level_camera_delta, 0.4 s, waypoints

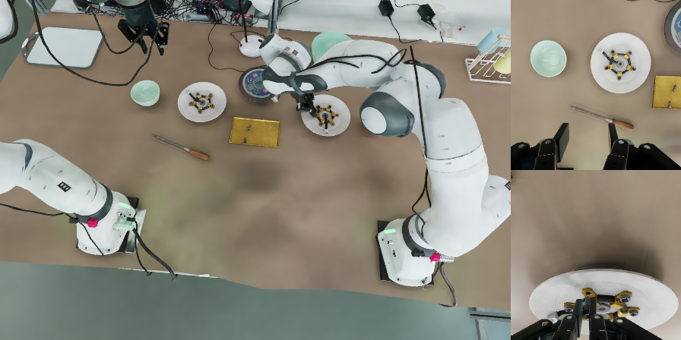R 247 982 692, 57 78 -24, 34 4 94, 12. L -301 660 683, 0 100 0, 100 0 -7, 46. Camera 1044, 1 92 40, 100 -1 0

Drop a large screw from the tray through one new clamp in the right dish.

R499505500500500500488 L500500500500500500499
